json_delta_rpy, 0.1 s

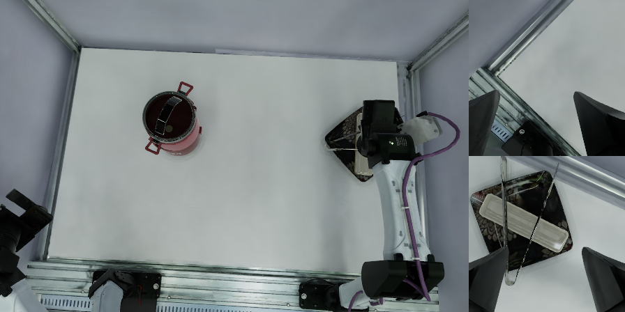R 418 -387 192, 26 -66 -70, -92 -40 3, 89. L 171 487 256, 45 45 -77, 72 -70 1, 89. Camera 197 -1 1009, 21 1 -98, 6 -100 0

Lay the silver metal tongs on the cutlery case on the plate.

{"right": {"position": {"x": 0.7, "y": -0.7, "z": 0.0}, "grip": 1.00}, "left": {"grip": 1.00}}
